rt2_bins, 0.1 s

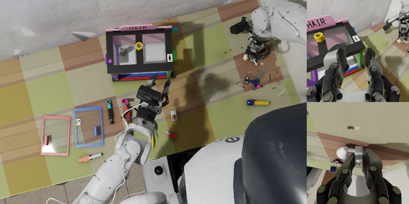R 389 -293 16, -35 3 -94, 28 -95 -14, 14. L 351 115 240, 80 -58 -18, -59 -81 0, 33. Camera 209 171 1185, 8 -1 -100, -25 -97 -1

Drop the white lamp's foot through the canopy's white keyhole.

0 127 129 136 128 128 128 255 128 128 128 128 128 128 183
